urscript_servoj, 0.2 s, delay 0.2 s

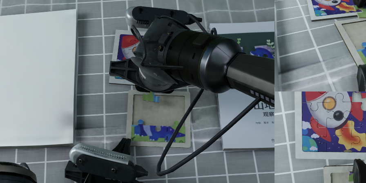R joints 50 119 -79 -15 45 64, 319 3 39, 30 2 -95, -9 -100 -4, 6. L joints -84 116 -25 -70 -66 4, 210 50 14, 88 -23 -42, -26 -97 -1, 0. Camera -25 19 711, 43 2 -90, 1 -100 -2
servoj([0.8762, 2.0691, -1.3797, -0.2705, 0.7906, 1.1085]) # right
rq_move(239) # right
servoj([-1.4740, 2.0222, -0.4387, -1.2239, -1.1568, 0.0745]) # left
rq_move(255) # left

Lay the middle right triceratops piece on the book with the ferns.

servoj([0.8325, 2.0103, -1.3085, -0.2263, 0.7288, 0.8323]) # right
rq_move(248) # right
